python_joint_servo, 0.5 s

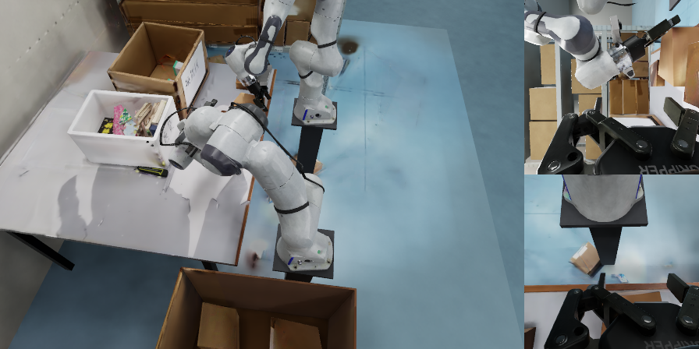R joints 64 -14 -62 -163 -8 124 14, 204 -339 75, -53 3 -85, 3 100 2, 88. L joints -6 29 -25 -120 -95 107 58, 407 -125 235, -26 -97 0, 0 -1 -100, 88. Camera 59 884 1256, 8 -55 -83, -99 -14 0
right.servo_j([1.122, -0.249, -1.079, -2.850, -0.144, 2.170, 0.247])
right.gripper.move(0.088)
left.servo_j([-0.109, 0.512, -0.438, -2.094, -1.659, 1.875, 1.016])
left.gripper.move(0.088)

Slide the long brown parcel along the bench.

right.servo_j([1.165, -0.176, -1.116, -2.871, -0.134, 2.302, 0.213])
